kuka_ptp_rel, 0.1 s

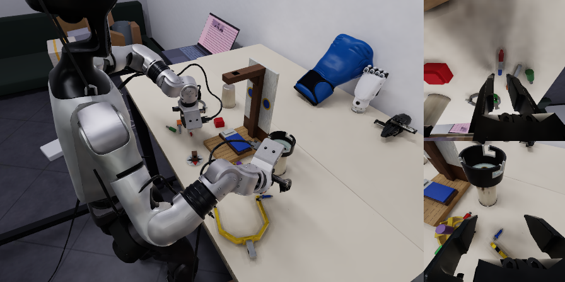R joints -17 -39 -8 -15 21 56 28, 342 -215 72, 76 30 -58, 39 -92 4, 82. L joints -76 45 -88 -9 5 60 -70, 272 144 22, 4 20 -98, -98 21 0, 21. Camera -11 -546 585, 36 67 -65, 88 -48 -1

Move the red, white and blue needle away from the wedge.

L: PTP_REL {A1 -1.51, A2 0.56, A3 0.11, A4 -1.30, A5 -0.42, A6 0.65, A7 -1.27}
L: GRIP(21.7)
